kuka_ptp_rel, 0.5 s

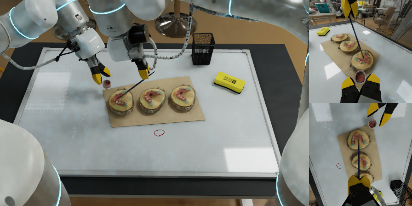R joints -105 24 9 85 -89 -6 66, 742 34 157, -2 -20 -98, 100 -10 0, 3. L joints 89 48 25 66 44 3 33, 807 182 74, -42 -49 -77, -76 65 0, 30. Camera 62 29 838, 64 -2 -77, -3 -100 0

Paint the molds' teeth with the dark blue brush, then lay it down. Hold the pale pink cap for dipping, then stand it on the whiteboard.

R: PTP_REL {A1 0.34, A2 1.24, A3 0.34, A4 3.79, A5 -0.88, A6 -0.09, A7 -4.06}
R: GRIP(0.0)
L: GRIP(0.0)
